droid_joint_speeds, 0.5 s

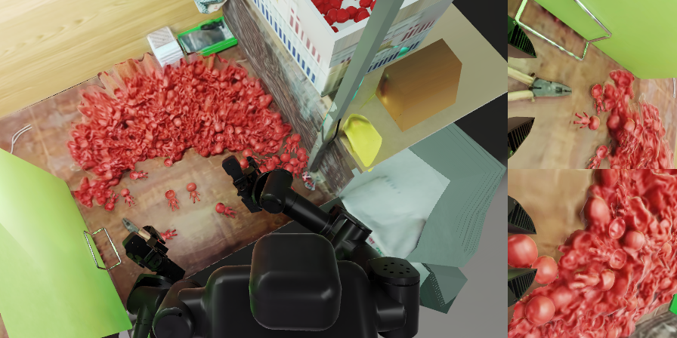R joints -30 -2 53 -96 -53 64 -60, 470 91 37, 72 10 -69, 41 -86 30, 37. L joints 62 22 23 -150 63 18 63, 208 452 84, 48 60 -64, 75 -66 -4, 66. Camera 66 59 1220, 31 0 -95, -4 -100 -1

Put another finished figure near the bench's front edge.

[-0.06, 0.00, -0.01, -0.07, -0.26, 0.06, -0.21, 1.00, 0.00, 0.00, 0.00, 0.00, 0.00, 0.00, 0.00, 0.30]
